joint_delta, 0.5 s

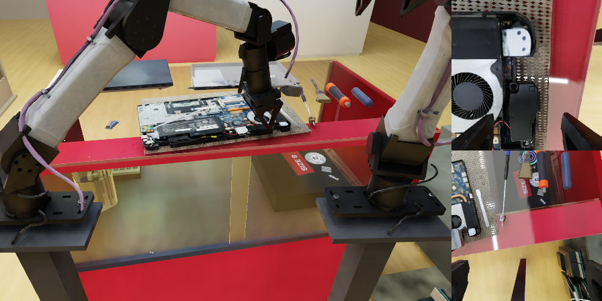R joints -13 75 90 -78 -6 -11, 277 -357 302, 47 -1 -88, -2 -100 0, 90. L joints -56 141 123 -59 5 19, 286 -136 43, 5 -22 -97, -97 -25 0, 50. Camera -414 3 417, 83 -5 -55, -5 -100 2

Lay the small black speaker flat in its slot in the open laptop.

L515394490405500508539
